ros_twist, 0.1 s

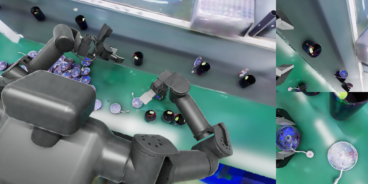R 346 -216 10, 0 -1 -100, 48 88 -1, 60. L 450 52 107, 37 -60 -71, -60 -74 30, 81. Camera 54 -190 921, 28 9 -96, 34 -94 1

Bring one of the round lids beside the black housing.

right_twist: {linear: {x: -0.011, y: 0.030, z: 0.112}, angular: {x: 0.12, y: 0.36, z: -0.28}}
right_gripper: {position: 0.020}
left_twist: {linear: {x: -0.008, y: -0.006, z: 0.011}, angular: {x: -0.12, y: -0.20, z: -0.16}}
left_gripper: {position: 0.080}
